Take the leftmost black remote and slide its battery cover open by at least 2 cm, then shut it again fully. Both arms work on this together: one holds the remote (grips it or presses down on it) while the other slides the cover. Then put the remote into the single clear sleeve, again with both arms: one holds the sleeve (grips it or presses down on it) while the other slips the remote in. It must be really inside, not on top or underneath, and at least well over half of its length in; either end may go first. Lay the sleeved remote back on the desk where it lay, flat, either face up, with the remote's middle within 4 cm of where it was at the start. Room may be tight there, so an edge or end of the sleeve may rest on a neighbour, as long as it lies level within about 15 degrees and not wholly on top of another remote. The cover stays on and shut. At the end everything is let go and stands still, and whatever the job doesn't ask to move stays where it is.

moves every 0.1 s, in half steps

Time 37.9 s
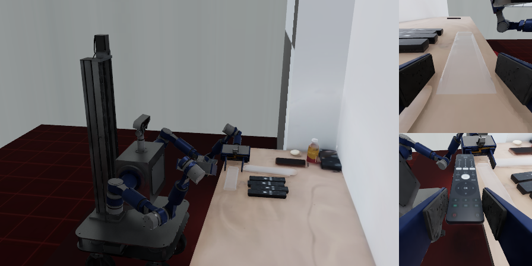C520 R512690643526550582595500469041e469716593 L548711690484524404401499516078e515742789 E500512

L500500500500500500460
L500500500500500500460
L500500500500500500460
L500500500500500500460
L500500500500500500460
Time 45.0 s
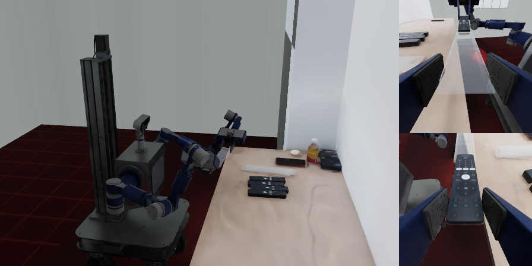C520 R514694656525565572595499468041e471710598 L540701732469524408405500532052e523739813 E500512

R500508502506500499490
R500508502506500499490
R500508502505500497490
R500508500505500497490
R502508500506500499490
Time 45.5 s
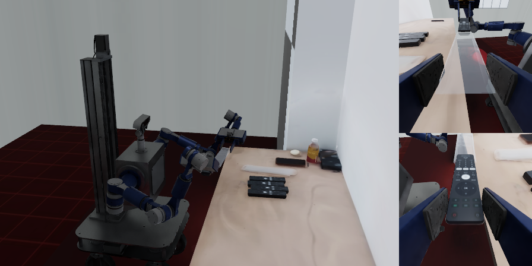C520 R514696656526560575595499468041e471716597 L540701732469524408405500532052e523739813 E500512

R502510502508500498490
R500510502508500498490
R500510502506498499490
R500508502505498497490
hold
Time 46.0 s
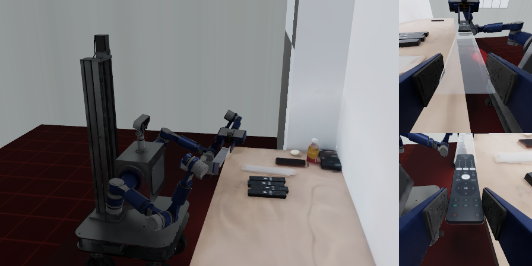C520 R514698657527555579595499469041e471722596 L540702732469524408405500532052e523739813 E500512

hold
hold
hold
R504508507506500499490
R506514517512500498490
R506516521512500498490
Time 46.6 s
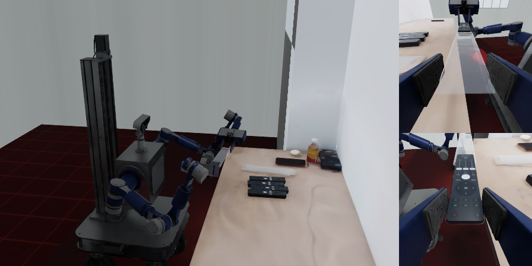C520 R515700659528550582595499468041e472726596 L540701732469524408405500532052e523739813 E500512

R507510523505500497490
R508502527
R508500527
R510500527
R510500527
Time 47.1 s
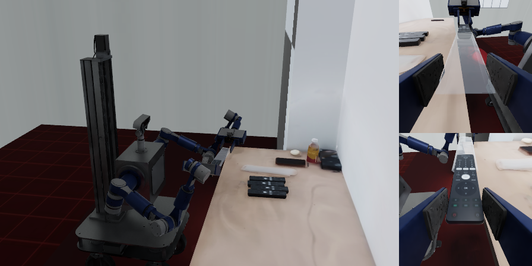C520 R518701666528549583595499469041e474729599 L540702732469525408405500532052e523739813 E500512

R508500527
R508500527
R509500523
R509500523
R508500527 Le502500512
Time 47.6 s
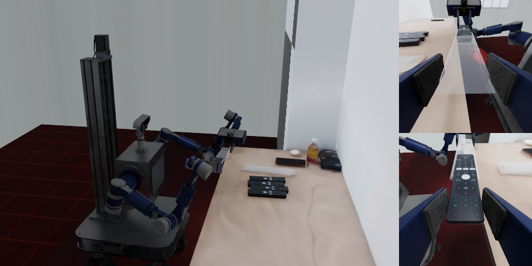C520 R520701672528549583595499468041e476729603 L540702732469525408405500532052e523739813 E500512

R508500527 Le503500514
R508500527
R510500527
R510500527
R508498527
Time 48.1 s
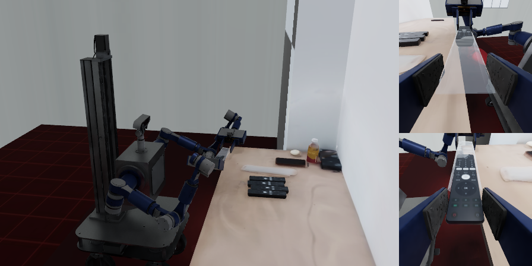C520 R522701679528549583595498469041e478729606 L540702732469525408405500532052e523739814 E500512

R507498525
R507500525
R509500525
R505500515
R501500504 L500500500500500500519
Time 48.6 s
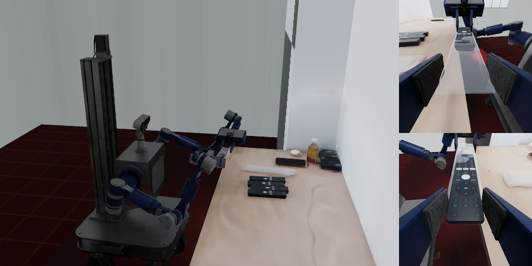C520 R524701685528549582595499468041e479728610 L540702732469525408405500532056e523739814 E500512

L500500500500500500519
L500500500500500500511
hold
hold
hold
L504498511500500500515
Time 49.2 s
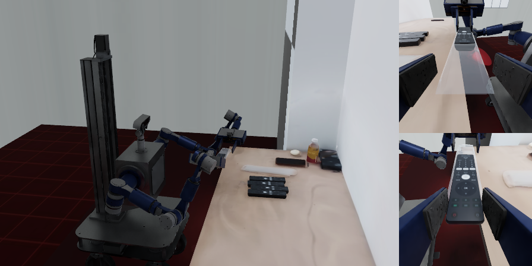C520 R524701685528549582595499468041e479728610 L540702732469525408405500532076e523739815 E500512

L507496523500500500515
L510496527500500500505
L509496525
L508496527
L508496527
